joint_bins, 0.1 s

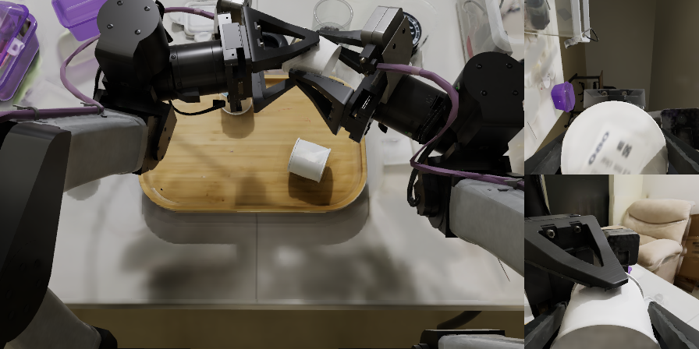R joints 1 83 24 59 -58 0, 327 -53 221, 52 85 0, 85 -52 0, 52. L joints -14 99 41 59 67 -90, 332 -42 220, 15 -99 0, 0 0 100, 52. Camera -2 2 704, 37 0 -93, 0 -100 0

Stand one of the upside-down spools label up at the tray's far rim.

128 128 128 128 128 128 228 128 128 128 128 128 128 111
